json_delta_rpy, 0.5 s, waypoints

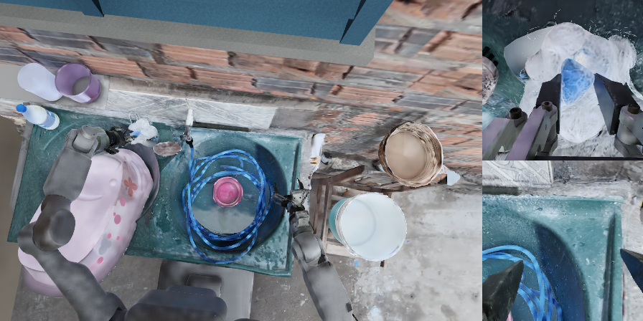R 535 -324 135, 77 22 -60, 28 -96 1, 88. L 669 349 36, 33 -26 -91, 62 78 0, 29. Camera 418 -153 1349, 14 1 -99, 12 -99 0

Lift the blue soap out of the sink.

{"right": {"position": {"x": -11.2, "y": 23.4, "z": 11.3}, "rotation": {"roll": 4.0, "pitch": 2.3, "yaw": 2.2}, "grip": 0.45}, "left": {"position": {"x": -13.0, "y": -3.2, "z": 40.4}, "rotation": {"roll": 0.0, "pitch": 0.1, "yaw": 0.0}, "grip": 0.00}}
